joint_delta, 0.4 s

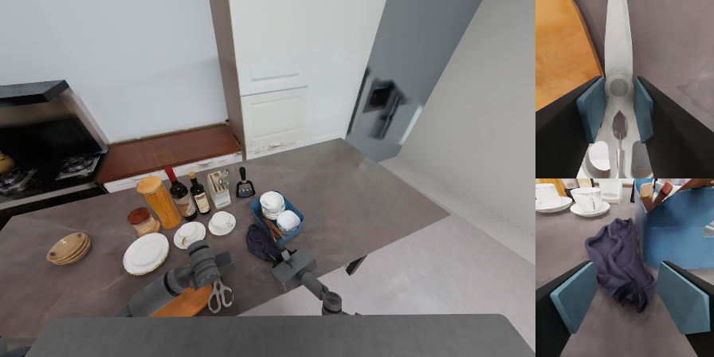R joints 104 -97 28 55 -52 -23 -108, 426 -34 57, 71 48 -51, 56 -83 1, 57. L joints -98 -96 150 -101 4 110 -82, 334 203 77, 11 5 -99, 39 -92 -1, 26. Torso joints 208. Base. Camera 70 4 798, 75 1 -66, -1 -100 -1

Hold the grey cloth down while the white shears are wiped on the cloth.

R508503479483473501553499 L466503518533453468585474 B500500500
